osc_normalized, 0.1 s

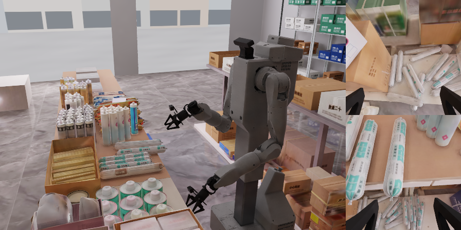R 625 -19 122, 84 -8 -53, -10 -100 0, 66. L 591 301 -298, 77 11 -63, 1 -99 -16, 89. Base. Camera 1197 1744 874, -31 -89 -34, -95 33 0

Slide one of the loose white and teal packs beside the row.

[0.000, 0.000, 0.000, 0.000, 0.000, 0.000, -0.51, 0.000, 0.000, 0.000, 0.000, 0.000, 0.000, -0.99, 0.012, 0.026, 0.000]
